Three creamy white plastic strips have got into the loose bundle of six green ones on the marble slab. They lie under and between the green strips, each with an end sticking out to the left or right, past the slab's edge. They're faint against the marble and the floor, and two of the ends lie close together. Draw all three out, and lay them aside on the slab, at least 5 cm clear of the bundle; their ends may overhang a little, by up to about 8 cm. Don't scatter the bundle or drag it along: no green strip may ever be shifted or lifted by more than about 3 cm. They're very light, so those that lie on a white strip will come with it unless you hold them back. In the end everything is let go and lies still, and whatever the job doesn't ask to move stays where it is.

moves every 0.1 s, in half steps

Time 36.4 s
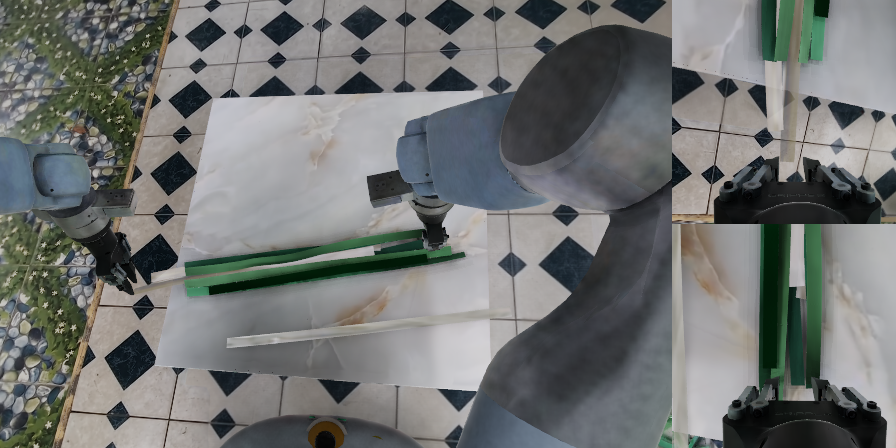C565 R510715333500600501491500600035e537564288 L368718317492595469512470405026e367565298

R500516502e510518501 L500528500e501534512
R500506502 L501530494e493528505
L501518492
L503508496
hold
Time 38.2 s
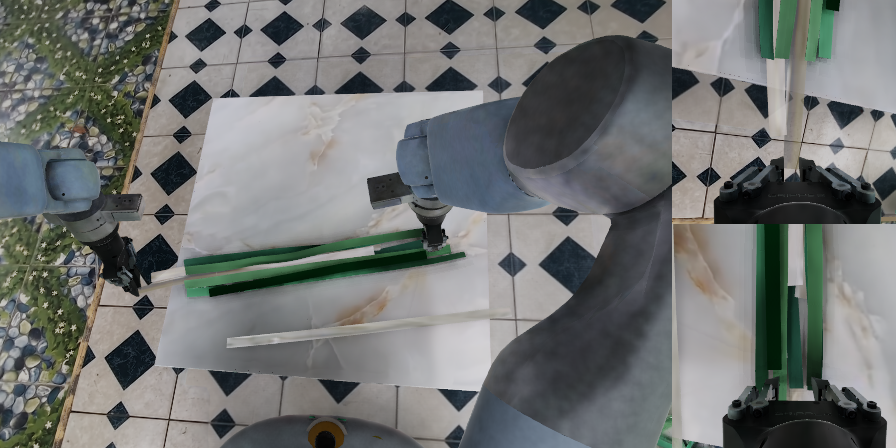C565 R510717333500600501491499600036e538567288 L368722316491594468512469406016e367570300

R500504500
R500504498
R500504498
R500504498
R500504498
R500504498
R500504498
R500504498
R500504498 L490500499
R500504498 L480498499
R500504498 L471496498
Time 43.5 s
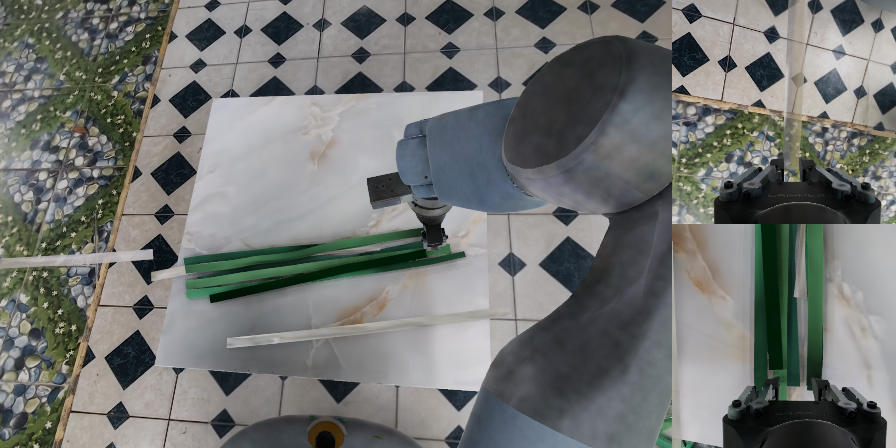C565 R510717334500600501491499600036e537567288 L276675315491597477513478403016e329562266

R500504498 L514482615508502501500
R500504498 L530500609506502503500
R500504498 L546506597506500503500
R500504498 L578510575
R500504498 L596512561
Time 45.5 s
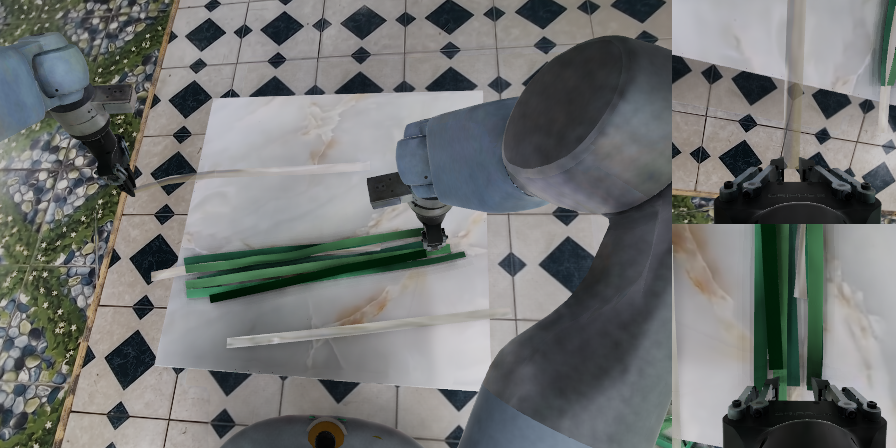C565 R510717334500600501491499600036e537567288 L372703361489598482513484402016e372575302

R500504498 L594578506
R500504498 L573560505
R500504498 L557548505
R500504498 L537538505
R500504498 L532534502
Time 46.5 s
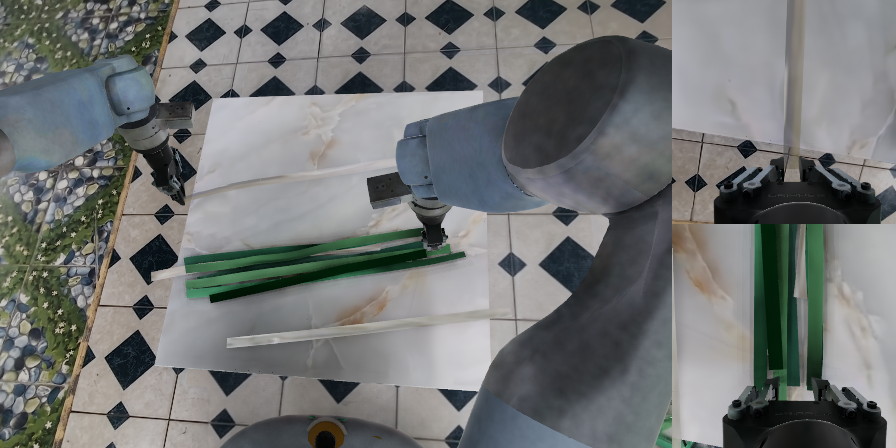C565 R510717334500600501491499600036e537567288 L388718363490598482512484402016e380588306

R500504498 L504502500
R500504498
R500504498
R500504498
R500504498 L502500500502500500514
R500504498 L500500500502500500511
R500504498 L500498498500500500507
R500504498
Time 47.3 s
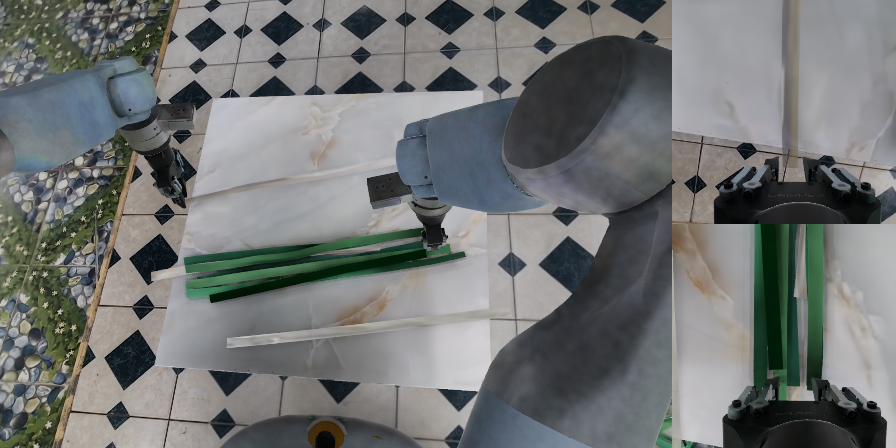C565 R510717334500600501491499600036e537567288 L389718363490598483512484402026e380588306

R500504498
R500504498
R500504498 L500484500
R500504498 L500468498
R500504498 L491456479504500500500
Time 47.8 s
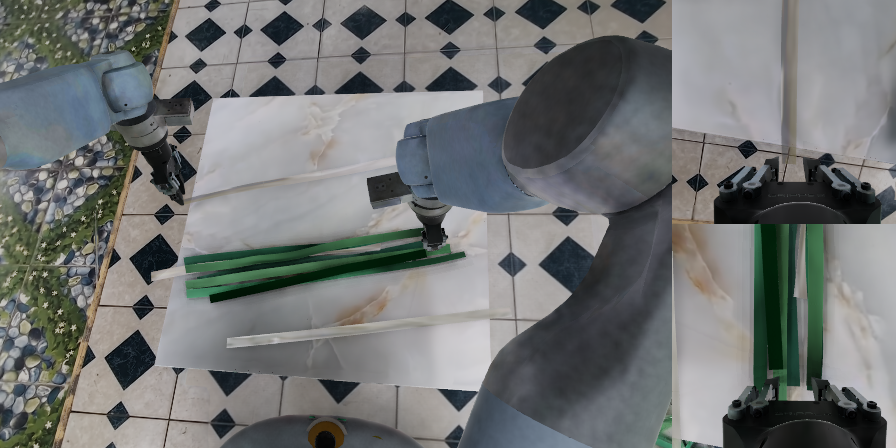C565 R510717334500600501491499600036e537567288 L389714362490598484513485402026e377584305

R500504498 L485454458508500497500
R500504498 L476472418509500495500
R500504498 L475490394513498494500
R500504498 L474502372513498492500
R500504498 L478502372513500490500
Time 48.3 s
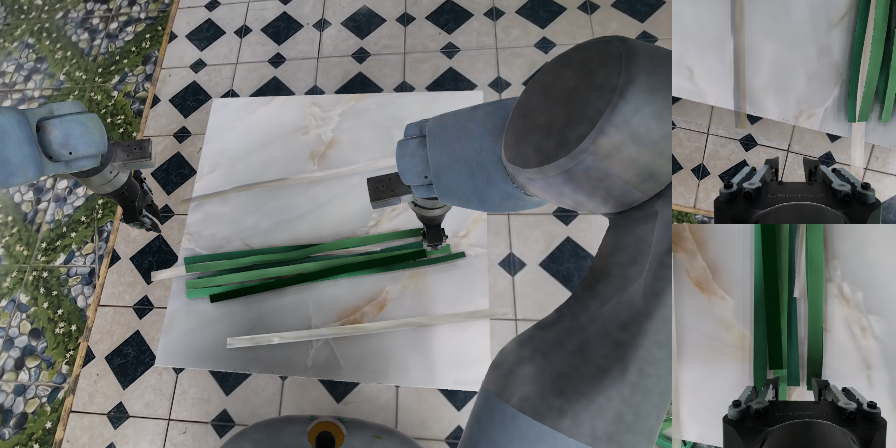C565 R510717334500600501491499600036e537567288 L381709343494600498515499401026e356567293

R500504498 L477500380511500493500
R500504498 L478500386511500495500
R500504498 L487500415509500495500
R500504498 L492500436505500495500e478478468
R500504498 L497498472e503478492
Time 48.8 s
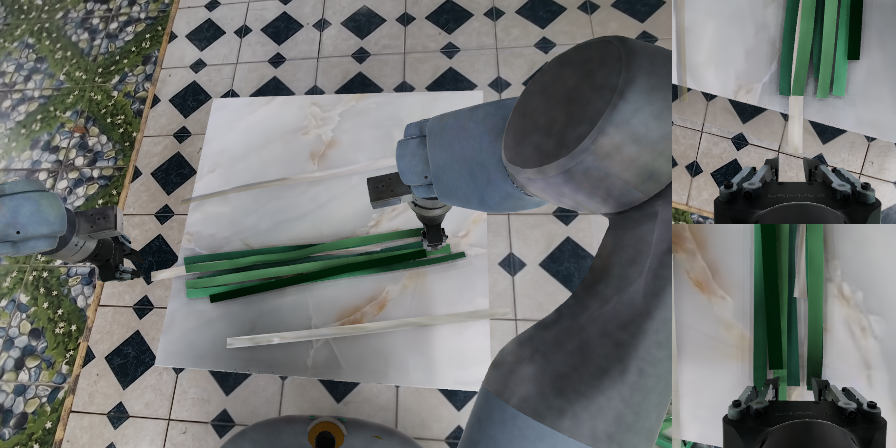C565 R510717334500600501491499600036e537567288 L376709323499600507516508402026e339562279

R500504498 L497500488
R500504498
R500504498
R500504498
R500504498
R500504498
R500504498
R500504498 L506514499
R500504498 L512528500498500498500
R500504498 L514536502
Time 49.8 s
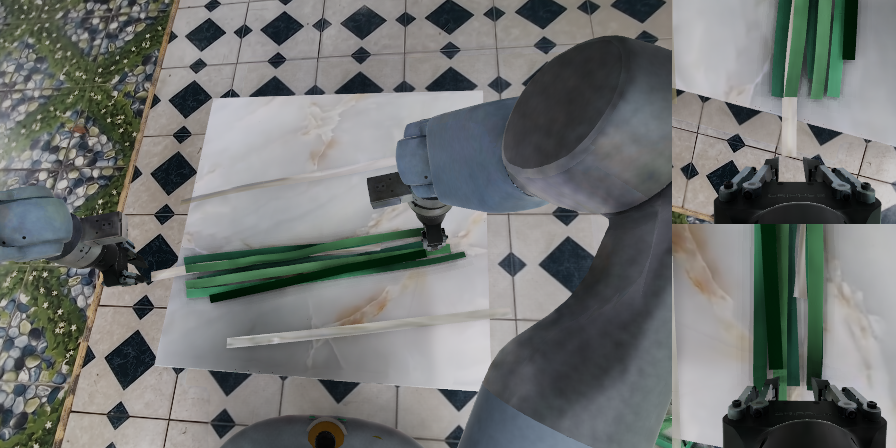C565 R510717334500600501491499600036e537567288 L377713323499600507515507401026e341562281

R500504498 L511536505e532514534
R500504498 L506532503e534510532
R500504498 L496530502
R500504498 L494518501498498502495
R500504498 L498506500498498500495
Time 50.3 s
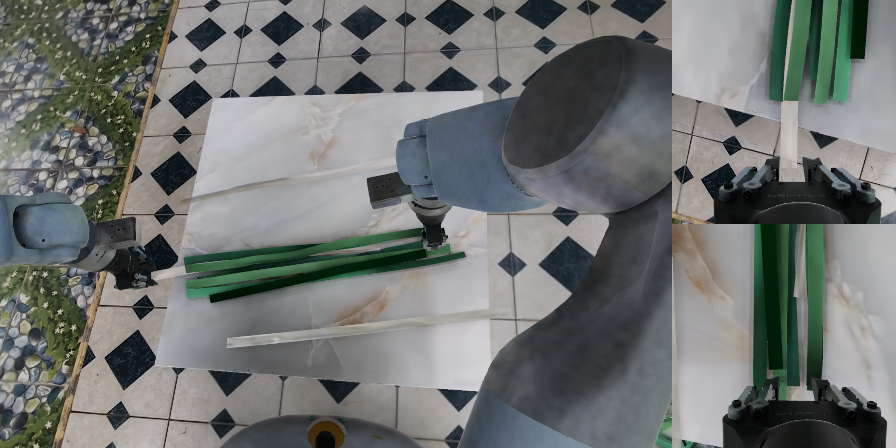C565 R510717334500600501491499600036e537567288 L378720323499600506516506401024e346566286

R500504498 L502498504500500500494
R500504498 L500500502500500500494
R500504498 L502500500500500500494
R500504498 L502498500500500500494
R500504498 L502498500500500500494
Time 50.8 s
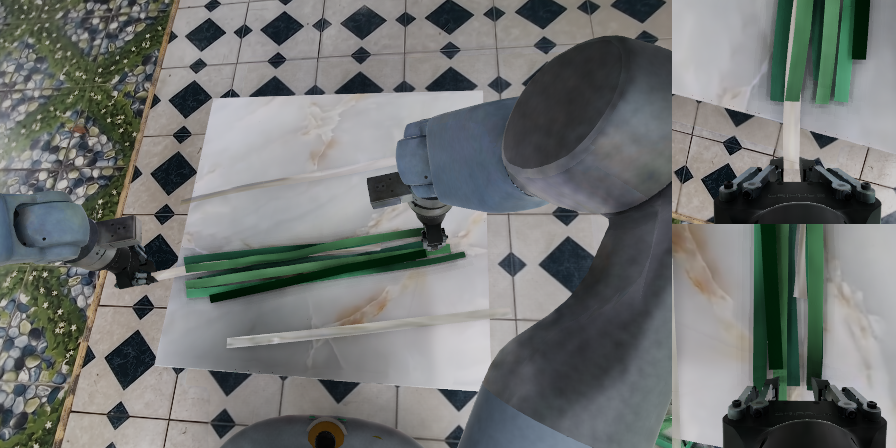C565 R510717334500600501491499600036e537567288 L378720323499600506516506401017e346566287

R500504498 L502500500500500500494
R500504498 L500500500500500500495
R500504498 L500500500500500500507
R500504496
R500504496
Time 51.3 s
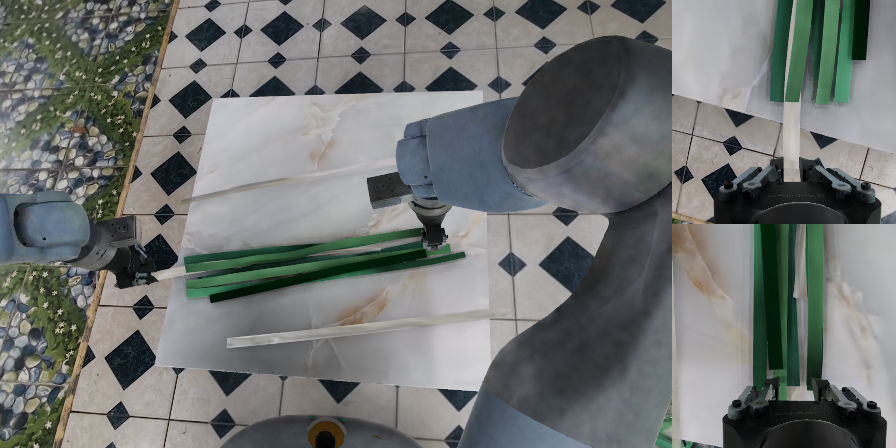C565 R510717334500600501491499600036e537567288 L378719323499600506516506401017e346566287

R500504498
R500504498
R500504498
R500504496
R500504496
R500504498
R500504498
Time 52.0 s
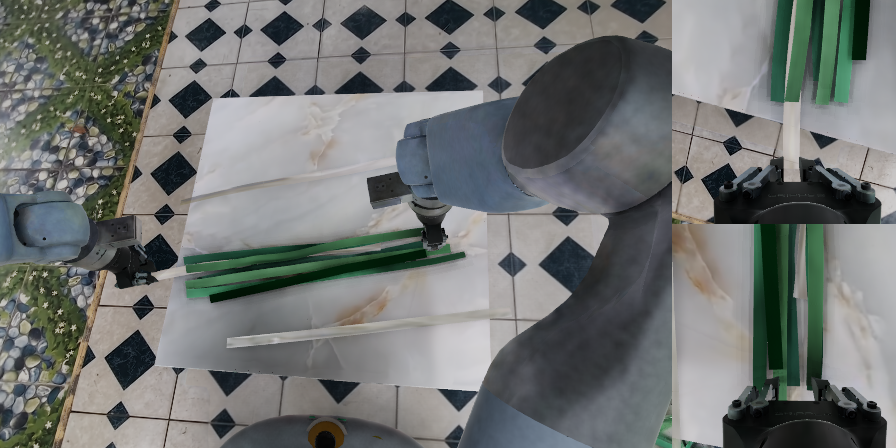C565 R510717334500600501491499600036e537567288 L378719323499600506516506401017e346565286

R500504498 L486500498
R500504496 L469500496
R500504496 L436500490500496500500
R500504498 L414498487
R500504498 L389498482500494502500
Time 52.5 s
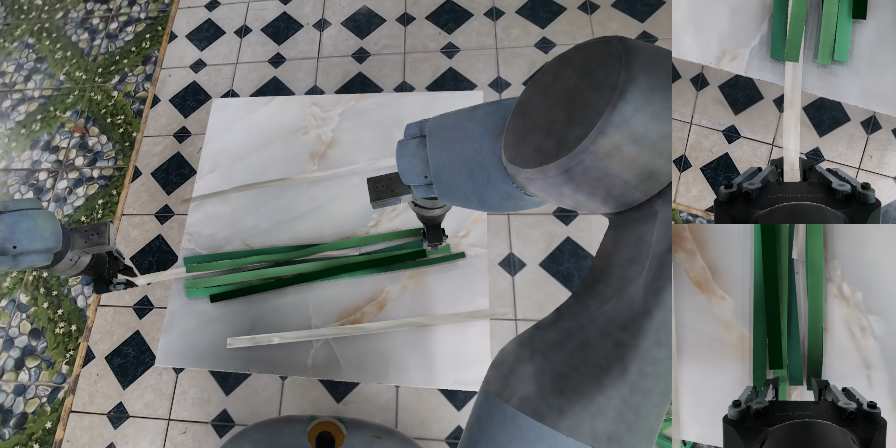C565 R510717334500600501491499600036e537567288 L365719321499600506517506402017e340565281

R500504496 L379496481500494502500
R500504496 L370498478500492500500
R500504498 L370498478502492500500e445504434
R500504498 L370498476500494502500e447508434
R500504496 L374496475500494502500
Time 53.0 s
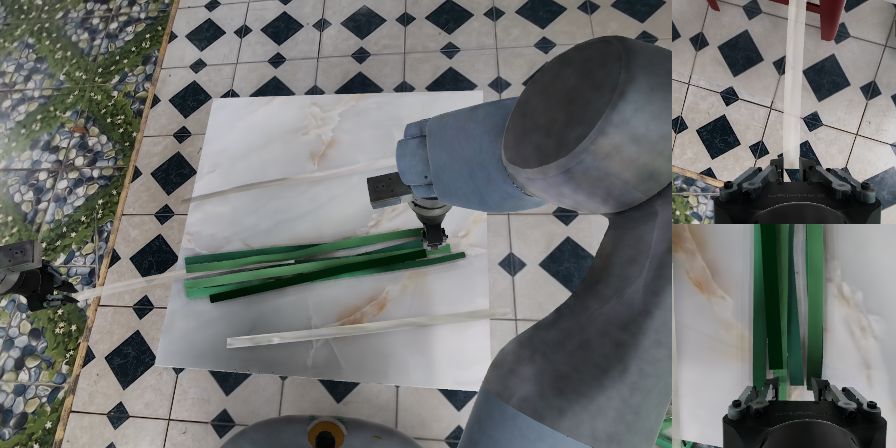C565 R510717334500600501491499600036e537567288 L335719314499600505521505402017e328565267

R500504496 L372496478502492502500
R500504498 L370496474500492500500
R500504498 L370496472500494500500
R500504496 L368496474502494504500e468520450
R500504496 L371498468500494504500e468526450
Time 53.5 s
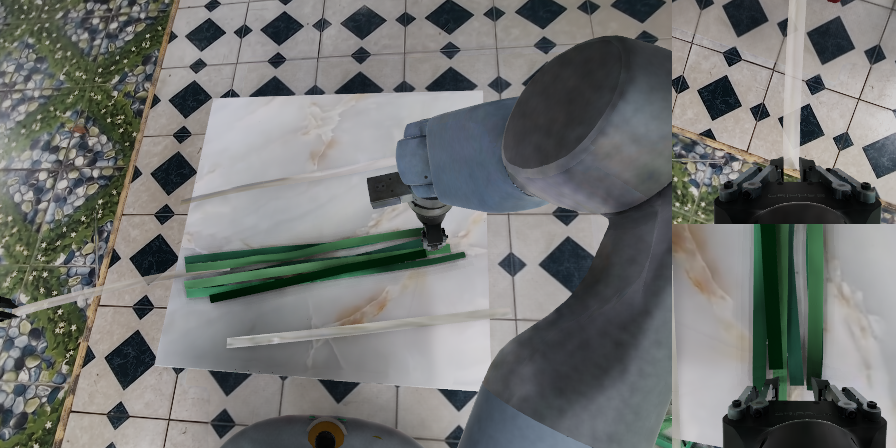C565 R510717334500600501491499600036e537567288 L304719307499600505525506403017e321567255

R500504498 L375498467500492500500
R500504498 L390476475
R500504496 L406456477
R500504496 L451418492500502502500
R500504498 L482388498500504502500
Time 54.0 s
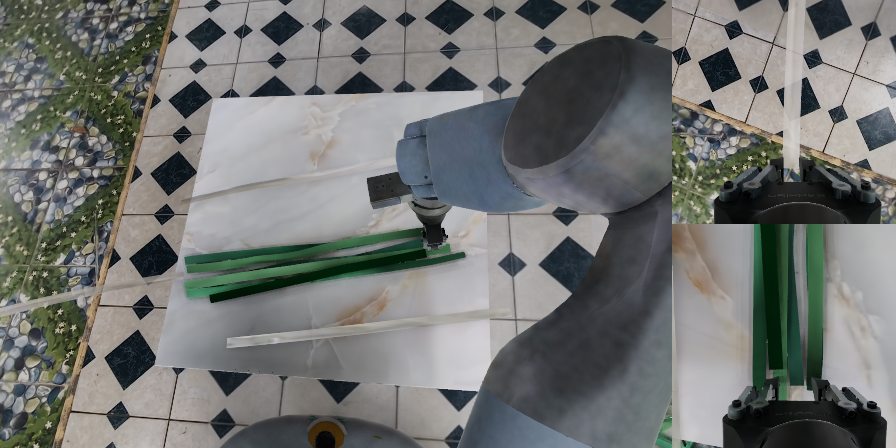C565 R510717334500600501491499600036e537567288 L285707301499600505527505404017e319565249

R500498496 L500378516500506502500
R500492496 L502390514498506500500e524434479
R500486498 L505418538e513468490
R502484500 L504436562500506500500
R502482502e513492490 L508462594500506500500
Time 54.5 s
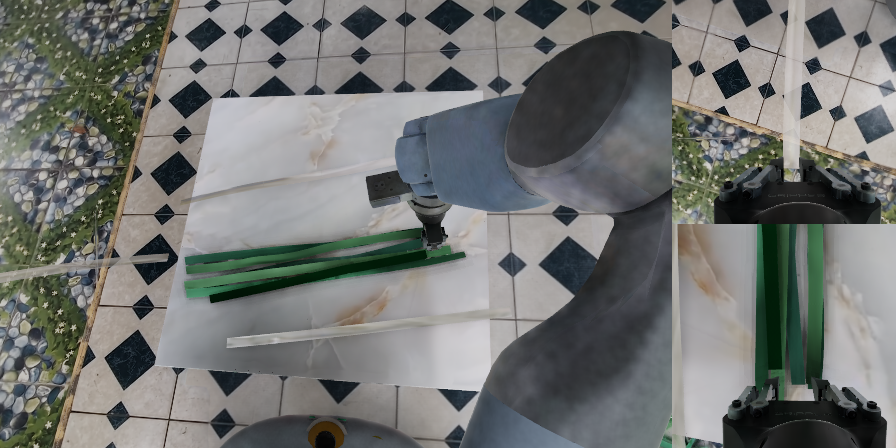C565 R510715333500600500491500600036e538565288 L286685311500600503522503402017e324553249

R502482500 L508482610500506502500
R498478502 L525500606
R497474504 L540504594500504500500e516530561
R504454501 L569510572e518516544
R510436501 L588512558
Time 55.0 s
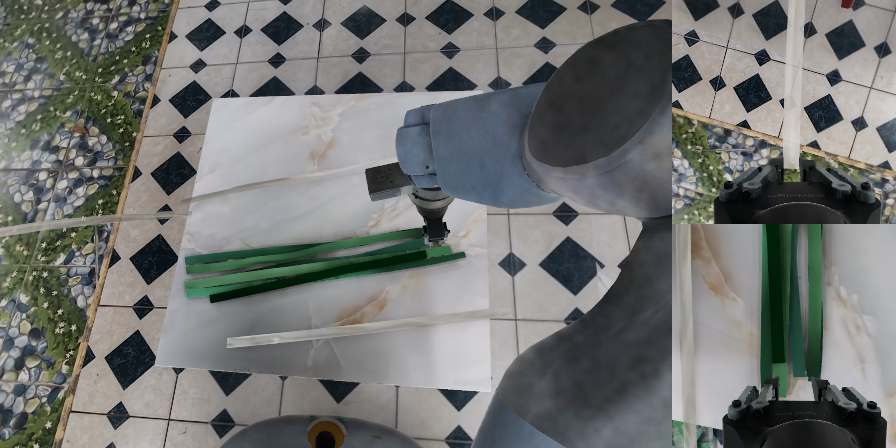C565 R511707333500600500491500600036e541561284 L297685334499600503519504402017e328558263

R546432494502500500505 L612514540
R577440484502500500505 L621516531
R592448478500502500506e561468438 L626518525498504498500
R586450481e559474438 L624518525
R561462488 L622520525e522504530
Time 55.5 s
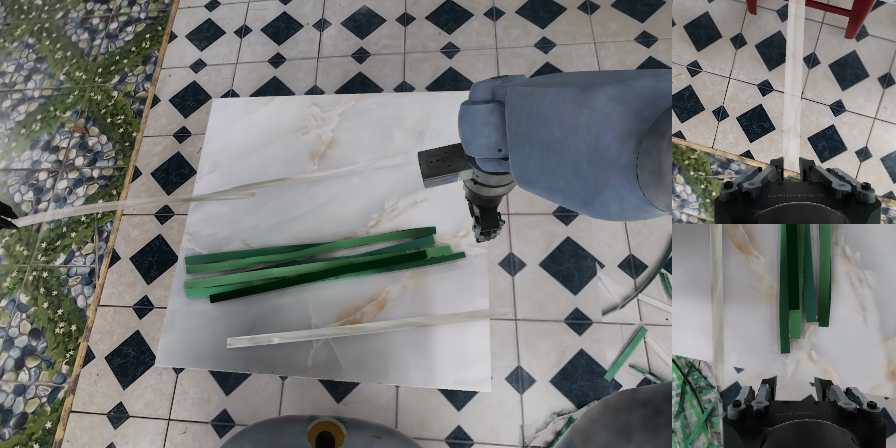C565 R530694329501600500491500600042e552552272 L326688343499600503519503402017e336555271

R541474493 L622522525e520510530
R518486496 L622532521
R506494499 L621538519
L614550512
L612556510
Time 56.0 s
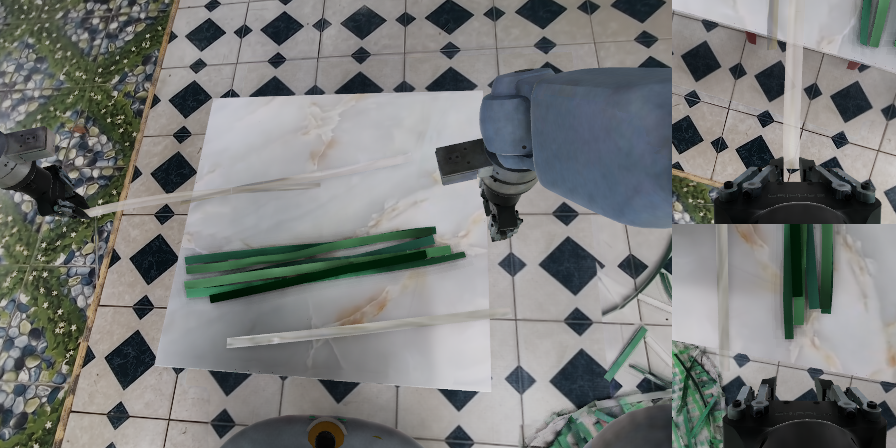C565 R534691328501600501491499600042e554550269 L355697349499600504519504402017e344559281

L612562506
L609564504e536548550
L603562505e536550546
L597558506
L573546507
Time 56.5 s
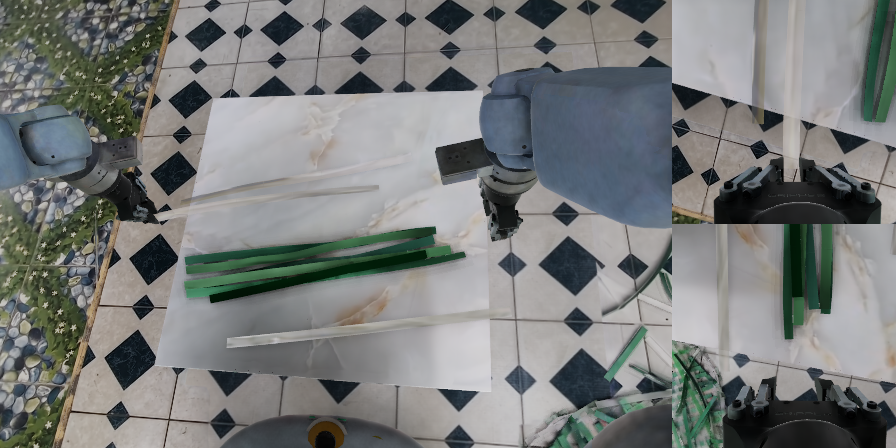C565 R534691328500600501491499600042e554550268 L381711350500600503518503402017e354568293

L551538504
L531532504
L525530505
L512518502
L504506501e513500506
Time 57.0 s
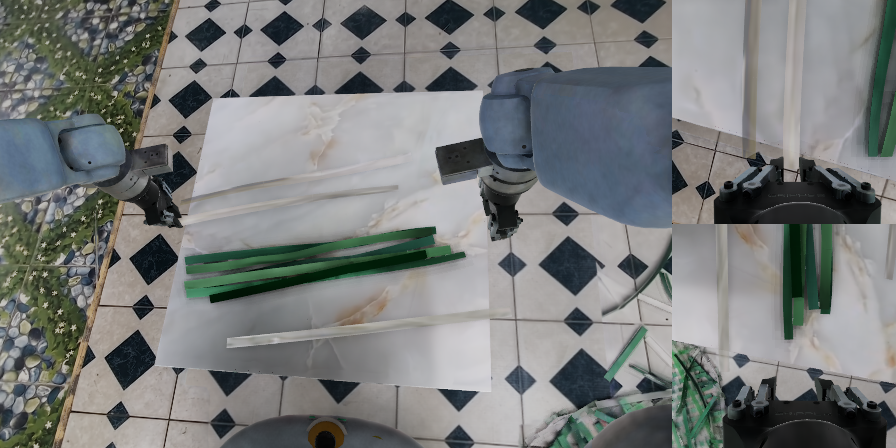C565 R533691328500600501491499600042e554550268 L388718351500600502518502402017e359574297

Le510496503
L497498504
L494498503
L496498502
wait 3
L498500500500500500514
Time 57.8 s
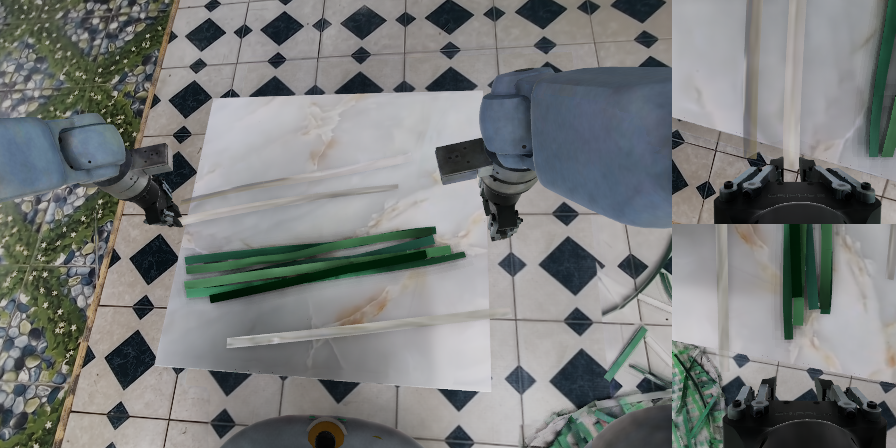C565 R533691328500600501491499600042e554550268 L388718351500600503518503402018e360573297

L500500500500500500511
L500500500500500500507
hold
hold
hold
L500484500
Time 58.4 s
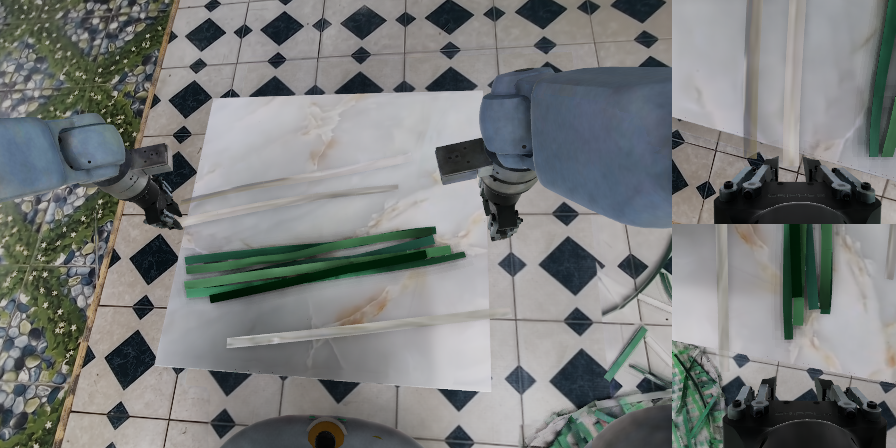C565 R533691328500600501491499600042e554550268 L388718351500600503518503402027e360572297

L500468500
L493440495
L486422486
L466424472500500500514
L450434456500502500514e468434450
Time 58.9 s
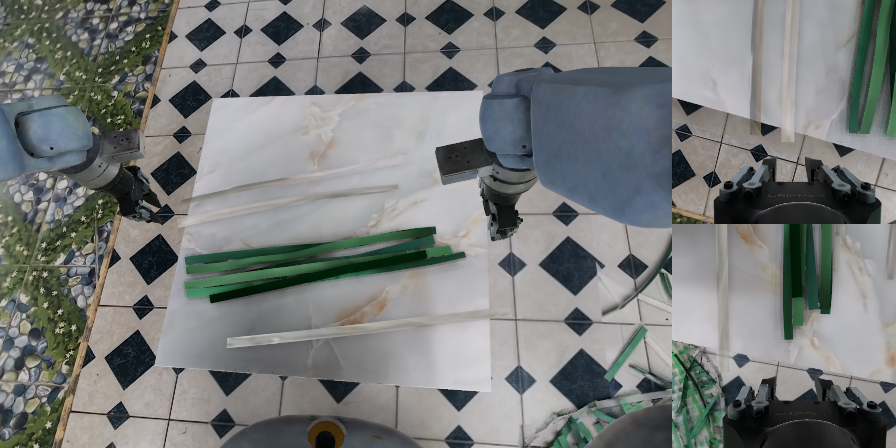C565 R533691328500600501491499600042e554550268 L383702348500600503517503402034e355561291

L454456457498500500514e477448461
L470468469498500500507
L488486483
L497496492
L503502496
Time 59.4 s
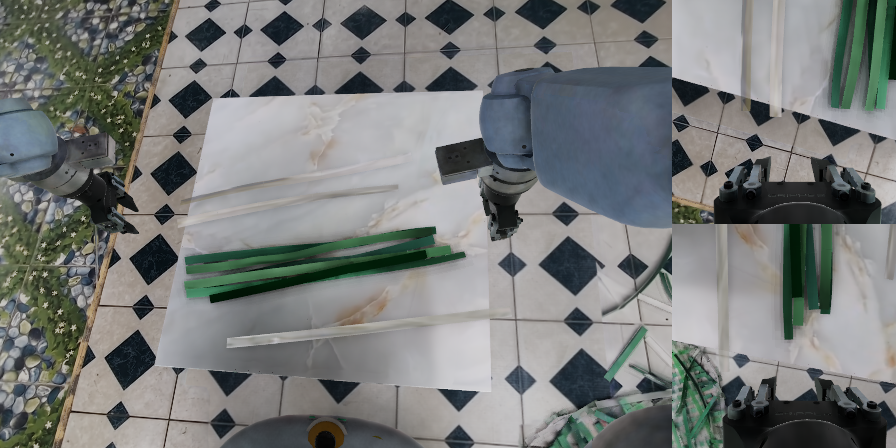C565 R533691328500600501491499600042e554550268 L377697343500600503517503402044e351555285

hold
hold
hold
hold
hold
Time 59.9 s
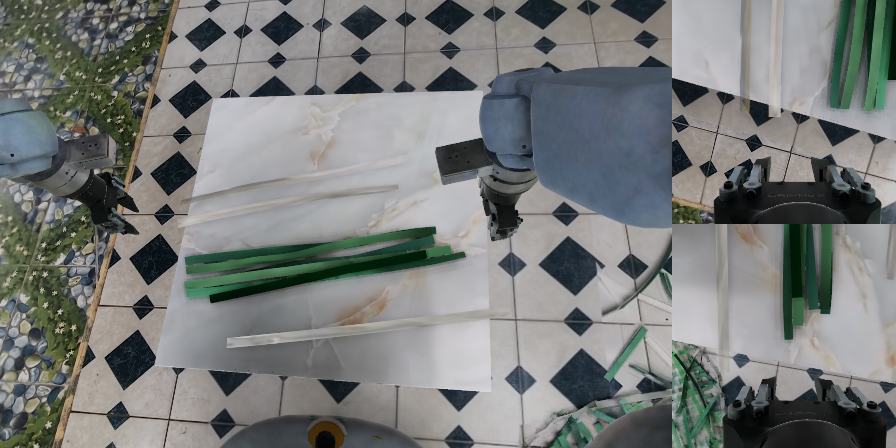C565 R533691328500600501491499600042e554550268 L377697343500600502517502402044e351555285

hold
hold
hold
hold
hold
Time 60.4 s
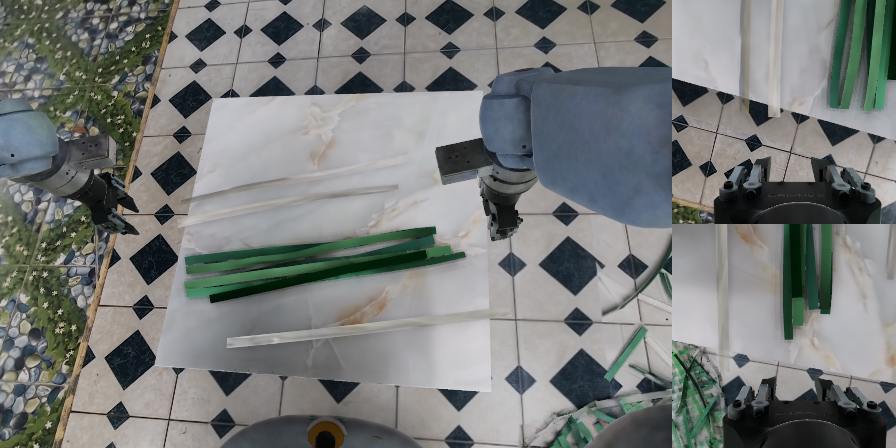C565 R533691328500600501491499600042e554550268 L378697343500600502517502402044e351555285

hold
hold
hold
hold
hold
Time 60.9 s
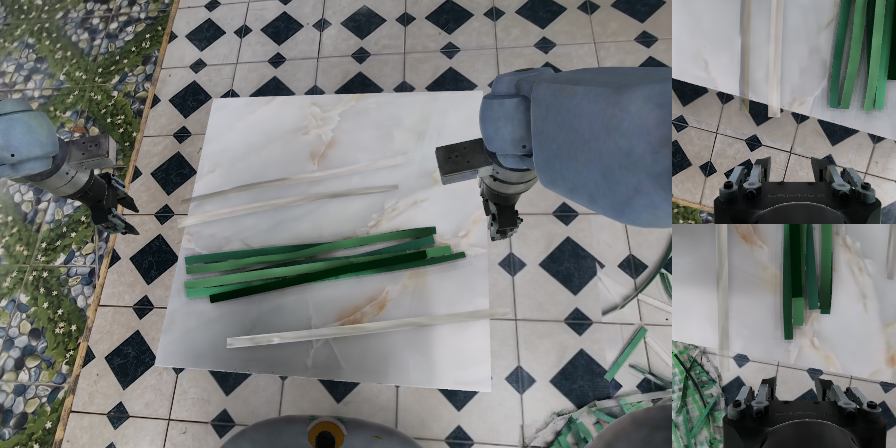C565 R533691328500600501491499600042e554550268 L378697343500600502517502402044e351555285

done
